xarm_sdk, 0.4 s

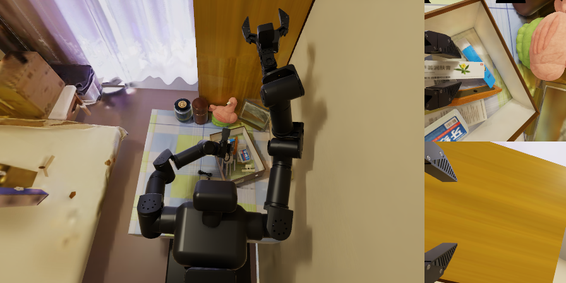R 708 -151 893, 99 10 13, 6 -96 27, 108. L 532 -76 69, 41 -8 -91, -18 -98 0, 46. Camera -119 11 1429, 45 0 -89, 5 -100 2
right.set_servo_cartesian([708.3, -151.2, 892.9, 65.1, -72.5, 119.6])
right.set_gripper_position(850)
left.set_servo_cartesian([532.4, -76.0, 68.9, 179.8, -24.8, -10.3])
left.set_gripper_position(362)

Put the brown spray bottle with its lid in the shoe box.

right.set_servo_cartesian([708.3, -151.3, 892.9, 64.8, -72.4, 120.0])
left.set_servo_cartesian([524.6, -73.2, 110.4, 179.9, -24.8, -10.4])
left.set_gripper_position(372)
